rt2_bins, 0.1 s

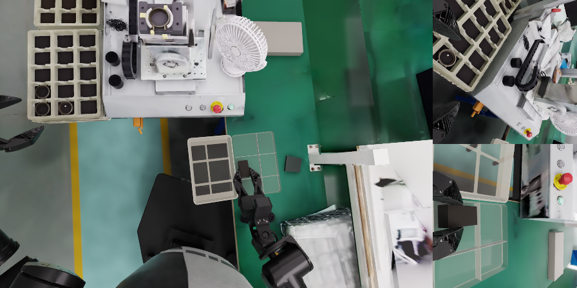R 312 -79 32, 73 34 -60, 42 -91 0, 35. L 275 543 229, 70 -43 -57, -51 -86 2, 92. Camera 279 79 884, 11 -4 -99, 31 -95 7

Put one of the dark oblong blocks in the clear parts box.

0 128 128 128 128 127 128 120 128 128 128 128 128 128 0
